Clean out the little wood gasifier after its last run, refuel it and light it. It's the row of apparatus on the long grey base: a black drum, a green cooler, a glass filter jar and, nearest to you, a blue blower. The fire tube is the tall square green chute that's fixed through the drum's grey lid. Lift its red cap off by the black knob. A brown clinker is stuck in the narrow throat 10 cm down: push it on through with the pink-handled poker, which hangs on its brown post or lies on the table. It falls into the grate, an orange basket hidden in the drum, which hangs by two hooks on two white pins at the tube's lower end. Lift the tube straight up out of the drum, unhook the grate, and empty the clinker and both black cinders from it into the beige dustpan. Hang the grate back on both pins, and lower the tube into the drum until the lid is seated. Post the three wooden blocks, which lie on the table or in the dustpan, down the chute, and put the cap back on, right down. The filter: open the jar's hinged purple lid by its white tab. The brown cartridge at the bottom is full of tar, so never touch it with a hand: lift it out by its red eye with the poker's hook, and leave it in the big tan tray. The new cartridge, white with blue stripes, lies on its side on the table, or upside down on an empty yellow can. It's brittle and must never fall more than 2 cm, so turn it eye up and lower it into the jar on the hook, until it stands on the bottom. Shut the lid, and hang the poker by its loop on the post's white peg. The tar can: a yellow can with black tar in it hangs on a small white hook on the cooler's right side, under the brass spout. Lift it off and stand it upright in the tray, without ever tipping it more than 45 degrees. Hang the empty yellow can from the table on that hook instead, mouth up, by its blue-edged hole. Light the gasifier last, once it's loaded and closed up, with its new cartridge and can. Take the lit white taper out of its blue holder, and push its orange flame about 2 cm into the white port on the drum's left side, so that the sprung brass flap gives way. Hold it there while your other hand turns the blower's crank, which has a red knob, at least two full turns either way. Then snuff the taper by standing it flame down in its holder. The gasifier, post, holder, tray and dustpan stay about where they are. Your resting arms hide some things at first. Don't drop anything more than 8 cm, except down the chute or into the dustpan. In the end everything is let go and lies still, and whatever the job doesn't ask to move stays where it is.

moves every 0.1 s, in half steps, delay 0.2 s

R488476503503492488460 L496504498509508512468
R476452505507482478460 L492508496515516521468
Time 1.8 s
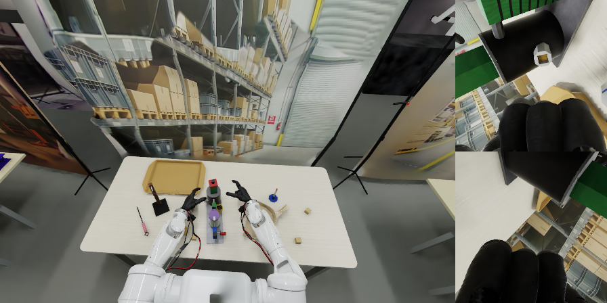C549 R513778410405501530470476408095e577749292 L470782400592507540461537584091e413754276

R471432510511478473466 L488512497518520527487
R473434510509478473485 L490510497518520527500
R472440508509478473495 L490510497518520527500
R473442510511478473500 L490510497518520527500
R471446510511478473500 L490510499518518527500
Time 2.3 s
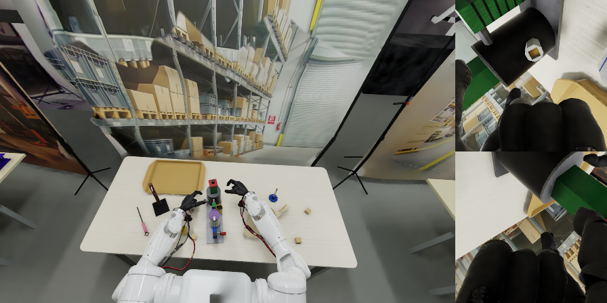C549 R507766411403522514483486402036e580744299 L468784399594522526470515594057e408751279

R471448510508478471500 L490510499518518527500
R471452510508478471500 L490510499518520527500
R473452510511478473500 L488508499520520527500
R471460510509478473500 L488508499519520525500
R471464510509478473500 L490510497517520525500
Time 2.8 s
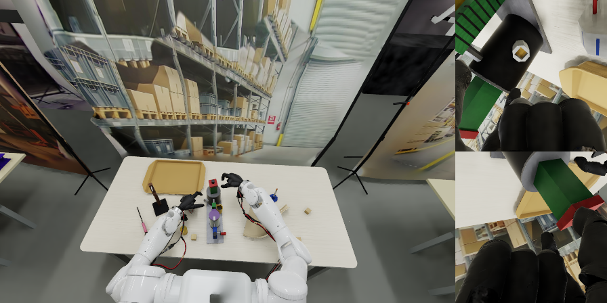C549 R501755412409542499499494400036e581736309 L466786398590540516485495599057e403747283

R469466510509478473500 L488510499518518527500
R471470510508480471500 L490508499518518527500
R469472510508478471500 L490508497518520527500
R468472508509478473500 L490508497520520527500
R480482507505488486500 L488508499519520525500
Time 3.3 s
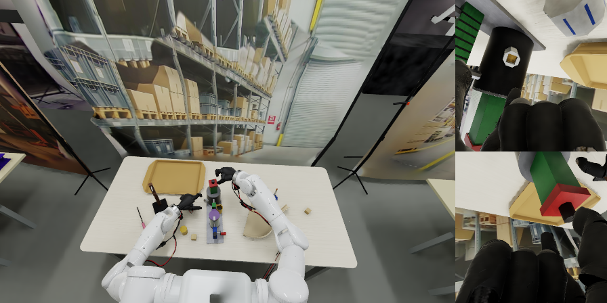C549 R494748414424563486517499401036e577727320 L464788397581558509506477597057e398743287

R492492504504496496500 L490508499517520525500
L488508499518518527500
L490506497518520527500
L492508496517520525500
L490506499519520525500
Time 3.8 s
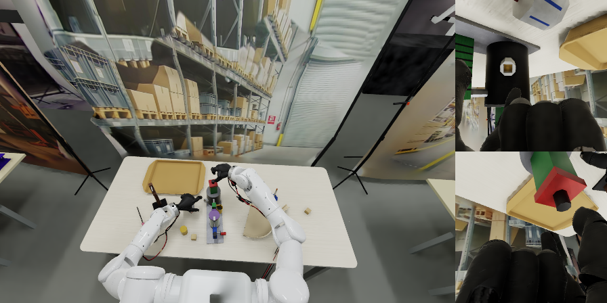C549 R491745415431570483524501403036e574722325 L461791396566575507530466589057e395739291

L490508497518520527500
L490508497518520527500
L492506496517520525500
L492506496517520525500
L492506496520520527500
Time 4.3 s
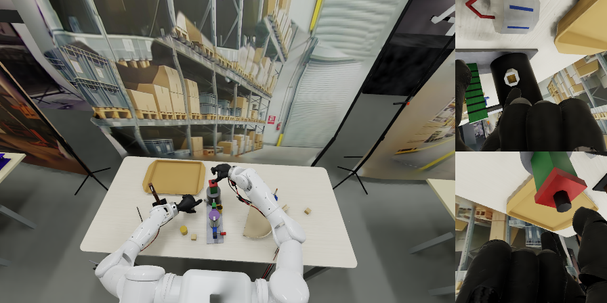C549 R491745415431570483524501403036e574722325 L459793395547587510554462575057e392736294

L492506496519520525500
L492506496517520525500
L492506496518520527500
L494504496519520525500
L494506496519520525500
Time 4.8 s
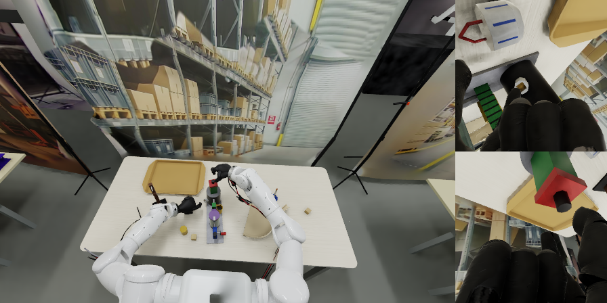C549 R491745415431570483524501403036e574722325 L456795394528594519575467558057e390732296

L492508496518520527500
L492506496517520525500
L492504496517520525500
L492506494518520527500
L494506496519520525500
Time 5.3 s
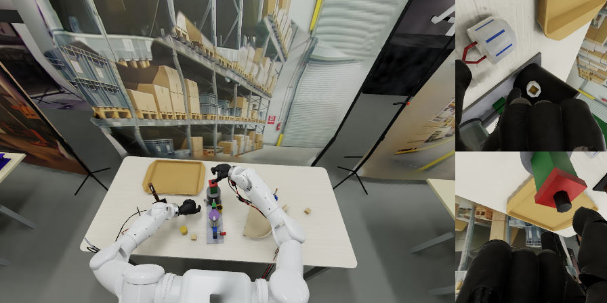C549 R491745415431570483524501403036e574722325 L453798393508594533591480536057e388728298

L494506494519520525500
L494508494517520525500
L494506494518520527500
L496502496511512515500
hold
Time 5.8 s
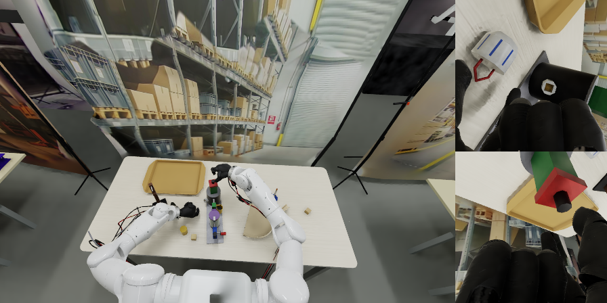C549 R491745415431570483524501403036e574722325 L451800392493587548599499517057e386726299

hold
hold
R492514496 L495510514
R488526495 L493518524
R488524493 L495516520
R488520495498500498500 L497514516
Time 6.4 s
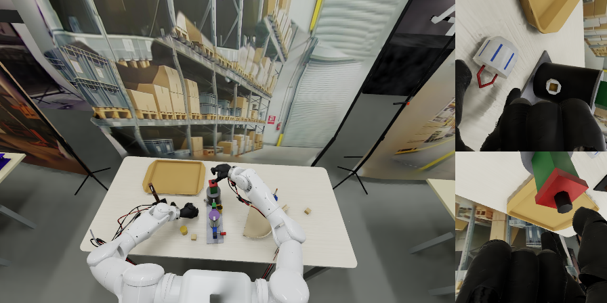C549 R490748415431571483524501403036e574722325 L450801394492586550599500515057e387725300

R488516497 L497514516
R488516497 L499514516
R492512498 L499510510
R492510498 L500508508
R492510496 L501510510
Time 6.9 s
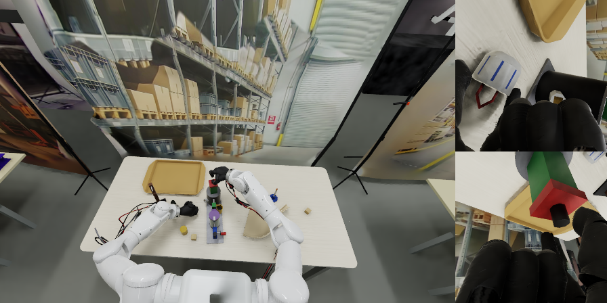C549 R488751414432571483524500403036e572724324 L449804398492586550599500515057e390727303

R490514497 L501510512
R490514497 L501512512
R492508496 L500508506
R496502498
hold
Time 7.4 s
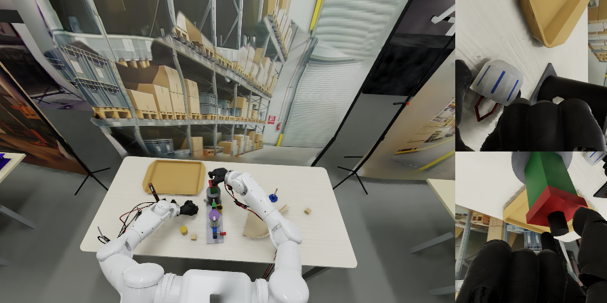C549 R486754414432571483524500403036e571725324 L449806400492586550599500515057e392728305

hold
R498500500500500500473 L502500500500500500475
R498500500500500500473 L502500500500500500475
R500500500500500500491 L502500500500500500490
hold
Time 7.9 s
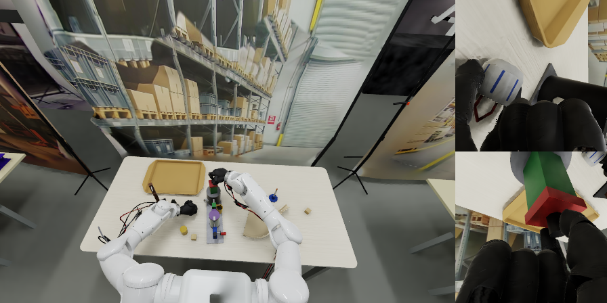C549 R486754414432571483524500403015e571725324 L449806400492586550599500515040e392728305

hold
hold
L500500500498500500506
hold
R500492500 L500492502
R500484500 L500488502
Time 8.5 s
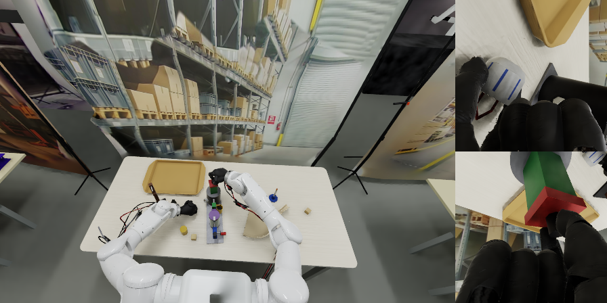C549 R486754414432571483524500403015e571725324 L449806400492587549599500515040e392728305

R500478500 L500478502
R500474502 L496474502
R500472504 L496482504
R500470504 L496492504
R500472502 L496496502
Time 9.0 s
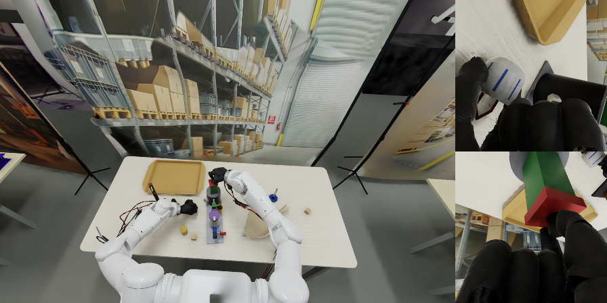C549 R486752413432571482525499403015e571724325 L450803400492587549599500515040e391727305

R500476502 L496498502
R500478502 L496498502
R500478502 L496498502
R500476502 L496498502
R500482502 L496498502
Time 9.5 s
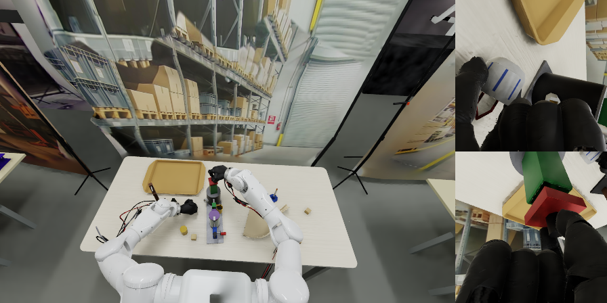C549 R486747413432571482525499403015e572722325 L450803400492587549599500515040e391727305

R500488502 L496498502
R500492502 L496498502
R500494502
R502496502
R502496502
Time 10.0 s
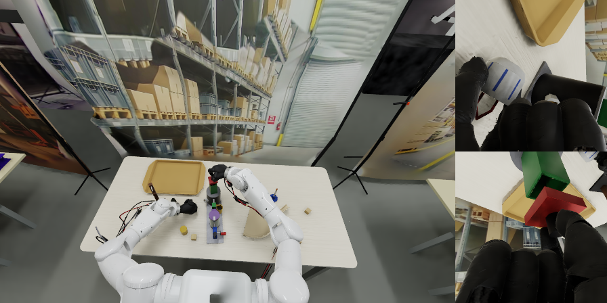C549 R486745413432571483525500403015e572722326 L449802400492587549599500515040e390727304

R500496500
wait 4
R530492504500506500500 L500492500496494494500
R558486507500512500500 L500484500491488486500
R577484510500516500500 L500484498489486485500
R546492505500508500500 L500494496492492492500
R543508508500512500500 L502494496492490492500
R553524509498518502500 L502492498489486487500
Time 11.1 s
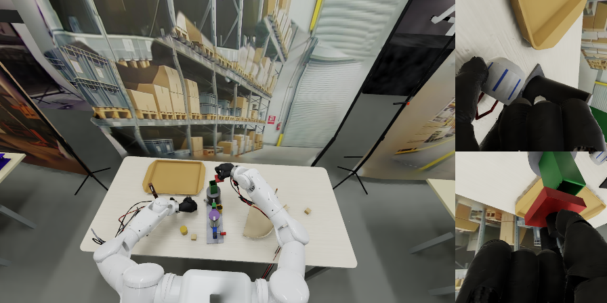C549 R496742415431571488517500401015e578722323 L449799401496590544597493523040e390727304

R569532512498522500500 L502490498489486485500
R559546513500522500500 L500494496487486485500
R543556514500522500500 L500496496487486485500
R537568510498522500500 L500498498487486485500
R522544505498512500500 L500502498492492492500
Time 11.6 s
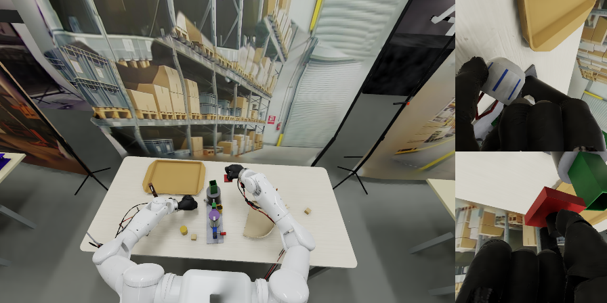C549 R510748418429571500500500400015e583725318 L449796401503594535592484535040e390728302

R520550505496512500500 L502502496491492490500
R525558513498518500500 L504502496489488487500
R527576511498520500500 L502504496487486485500
R512552503498510500500 L504504496491492490500
R514552503498512500500 L504506498491492490500
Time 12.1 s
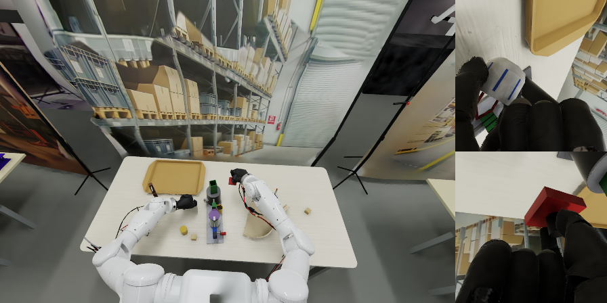C549 R517761422430570511484500401015e583729315 L449795401511596527586478546040e390729301

R521558511500518500500 L504506496489488487500
R527574511496520500500 L504508496487486485500
R514550505496512500500 L502508496491490490500
R514548505498512500500 L504508496491492490500
R521558511500516500500 L504508496489488487500
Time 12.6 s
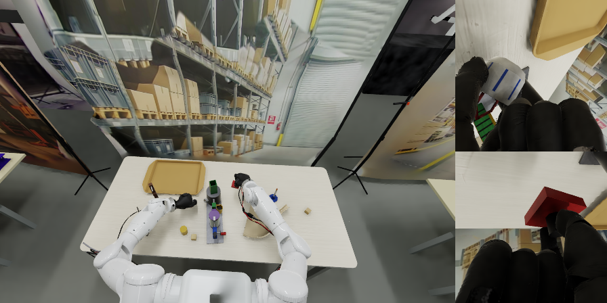C549 R522775424432570520471498404015e580734312 L449795401519596520578473556040e391730300

R529576510498520498500 L504510496487486485500
R516548505498514500500 L504510496491492490500
R514546505498512500500 L504508496491492490500
R521556513500518500500 L504508496487488487500
R527574511496520500500 L502510496485486485500
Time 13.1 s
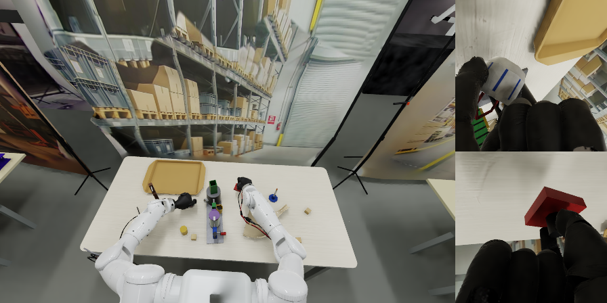C549 R527787427435571528458498409015e576737311 L449796401527595515569470566040e392732299

R512548503496512500500 L502508496491492490500
R508546504498508500500 L504508496489488489500
R508558506500508502500 L506508496485482481500
R506550500 L506510494489488487500
R500532498 L502512494487488487500
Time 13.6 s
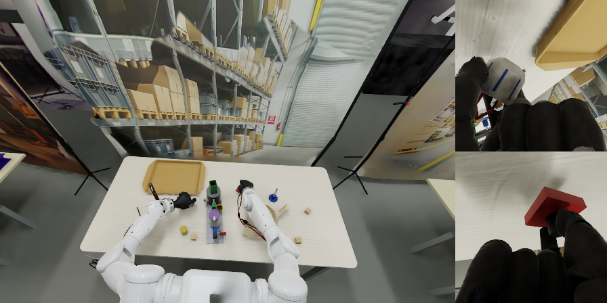C549 R532800429439571536448498415015e569739312 L449797401538592509557469576040e393734298

R496524500 L504510496483482479500
R498516500 L504512496481478475500
R498506500 L504512494481478475500
L502512496481478477500
L502512496481480477500
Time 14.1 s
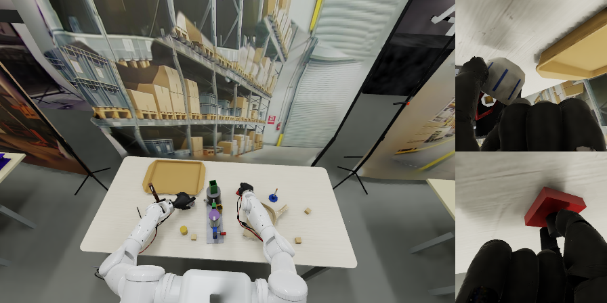C549 R533807429439571536446497416015e565740313 L449798401553585504538472588040e395738296

L504510496481480477500
L504512496481478477500
L504512494481478477500
L506510494481478475500
L504510496481478475500
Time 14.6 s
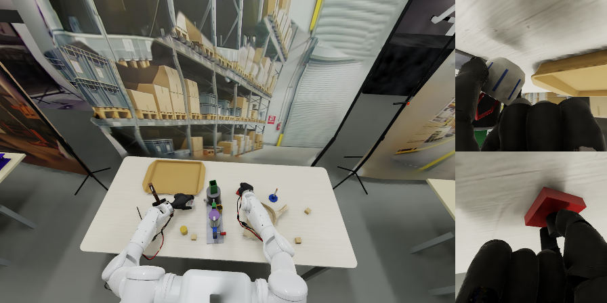C549 R533807429439571536446497416015e565740313 L449800401570571503512483598040e398742292

L506510496481480477500
L504510494481480477500
L506510494481480475500
L506520494485484481500
L506528496491490488500
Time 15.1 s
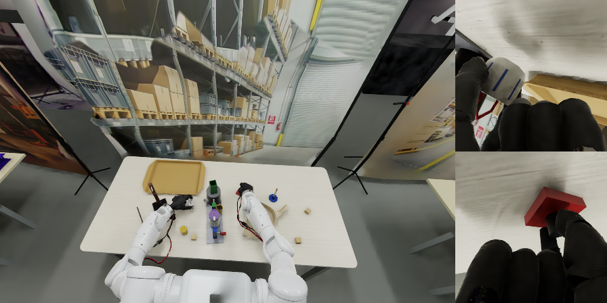C549 R532807429439571536446497416015e565740313 L449801401583554508491500600040e401745289

L504530496494494492500
L504524496494496494500
L504514498
L504510500
L506514500
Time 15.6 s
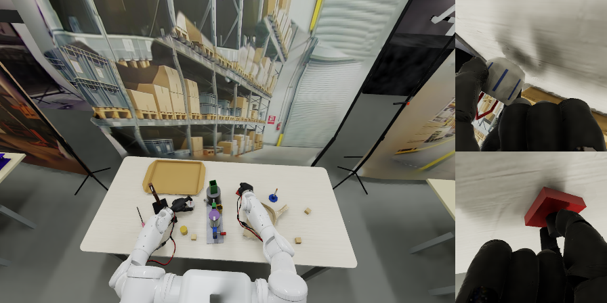C549 R532807429439571536446497416015e565740313 L449806400586550510485506599040e404747289

L506516498
L506516498
L506510498
L508504498
L508502498
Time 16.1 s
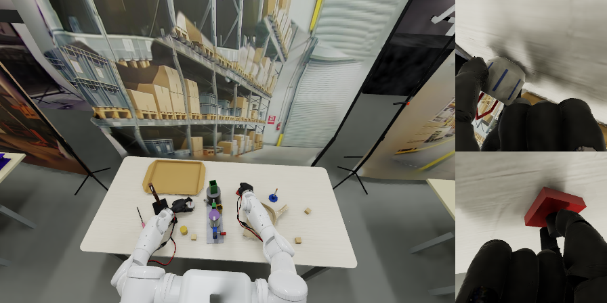C549 R532807429439571536446497416015e565740313 L449809400586549510485507599040e405747290

L506502498
L506502498
L506502498
L506500498
L506500498
L506500498
L506502498
L504502498
L504502498
L504502498
L504502498
L504502498
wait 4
R500500500500500500540 L500500500500498500522
R500500500500500500540 L500500500500498500522
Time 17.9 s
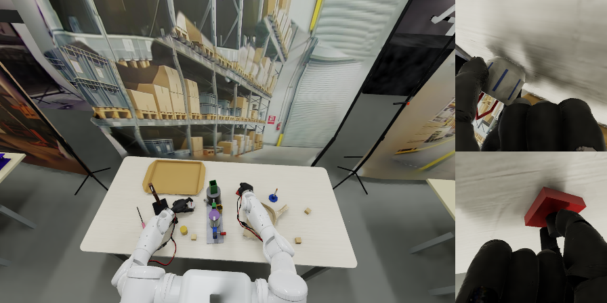C549 R532807429439571536446497416015e565740313 L450809400586549510485507599040e406747290

R500498500502500500522 L500500500500500500510
R500498500502500500506
hold
R502498502
R502498502
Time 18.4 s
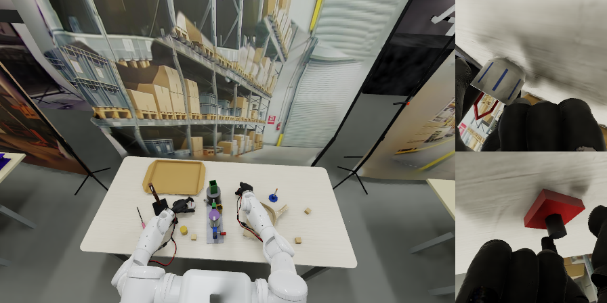C549 R532807429439570536446497416052e566740312 L450809400586549510485507599056e405747289

hold
R514472495 L482480499
R525446489 L464460498
R508444469502490502500 L455456479500498508500
R481456453502478506500 L464462458499498514500
R482480463502484506500 L484480463499500510500
R474492463502482506500 L495488456499498514500
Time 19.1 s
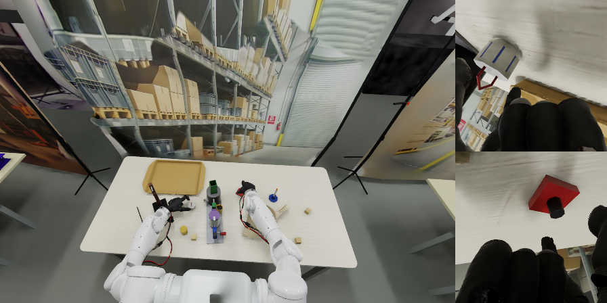C549 R533798425436569534451497413052e573741309 L443802398584552511483506598056e400745285

R457498452502476508500 L497492442497496522500
R459498454502476506500 L500492438497500522500
R459500452502476506500 L502490436497500522500
R453498449502474508500 L500490432495498524500
R457500452500476508500 L502492436497498520500
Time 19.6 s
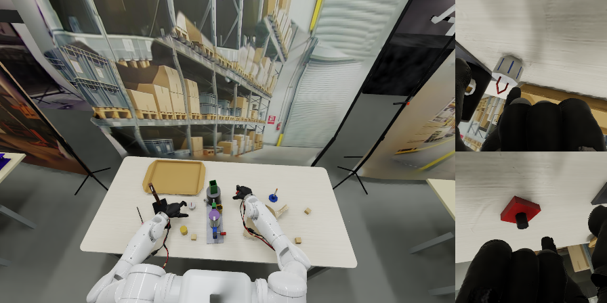C549 R524796413426564521470497405052e581742302 L441799385573567513479504598056e390738272

R457500452500476508500 L502492436497498520500
R457498454502476508500 L500492436497498522500
R459498456502478508500 L503492440497500520500
R478500473502488504500 L504496462497500512500
R483500479502490502500 L502498470497500510500
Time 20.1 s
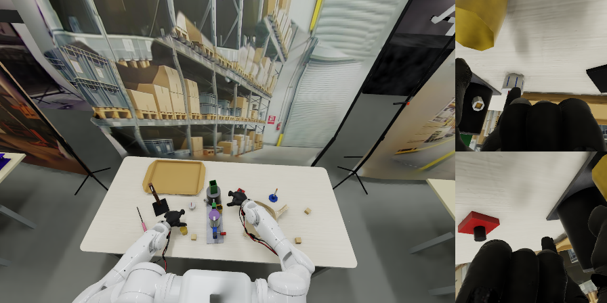C549 R513795403419558506490497401052e584743298 L440797371559580513476502597056e384731264

R479500477500488502500 L498496470499500510500
R479500477500488504500 L500498468499500510500
R483500481500490504500 L501498474498498508500
R487500485500492502500 L503498478498500506500
R489500487502494502500 L501500480498500506500
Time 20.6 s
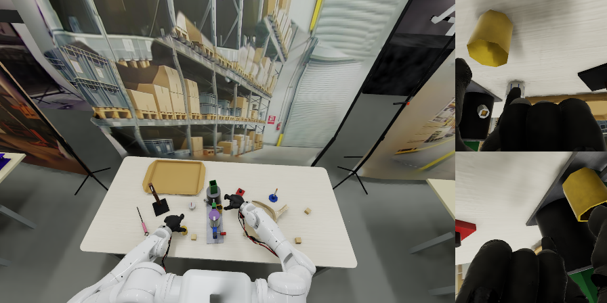C549 R508795397417556499500498400053e585743297 L440796364551585513475500597056e382727261

R489500489502494502500 L499500482498500506500
R491502486500494500500 L501500480496500506500
R491500488500494500500 L501502480498500506500
R491500490 L503502486
R496500496 L501502490
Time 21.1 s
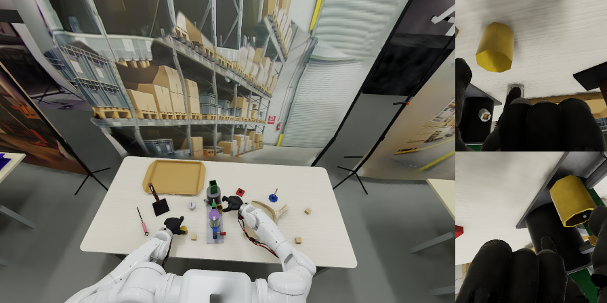C549 R505794394416554495506499400053e585743297 L440795361546588513474500597056e381725260

hold
hold
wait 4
R490512497 L502516502
R482520495502498500500 L502530502498498500500
R482520495 L504526502
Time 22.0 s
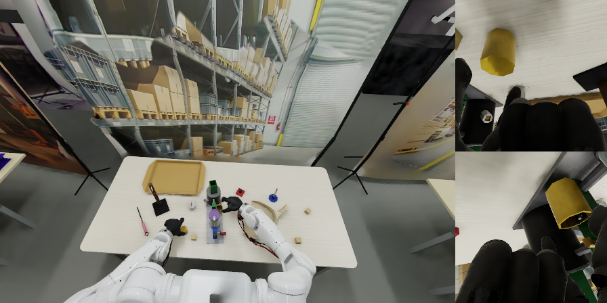C549 R504795393416555494507499400053e585743297 L440795359545588512475499597056e380724260

R486518497 L504520502
R488516499 L504520502
R488514497 L504520502
R492510498 L504512502
R492510498 L502512502
